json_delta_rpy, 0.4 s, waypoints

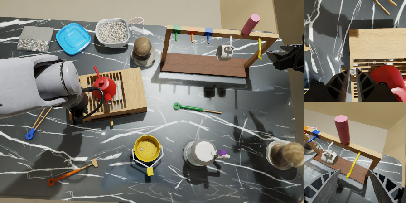R 522 -377 278, 66 27 -70, 38 -93 0, 49. L 360 190 131, 0 -6 -100, 98 19 -1, 10. Camera 164 3 854, 30 -3 -95, 3 -100 4

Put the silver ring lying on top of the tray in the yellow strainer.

{"right": {"position": {"x": 0.1, "y": -0.1, "z": 0.2}, "rotation": {"roll": 0.0, "pitch": 0.1, "yaw": 0.1}, "grip": 0.60}, "left": {"position": {"x": -71.4, "y": -131.0, "z": -36.5}, "rotation": {"roll": -7.4, "pitch": -0.9, "yaw": -15.8}, "grip": 0.04}}
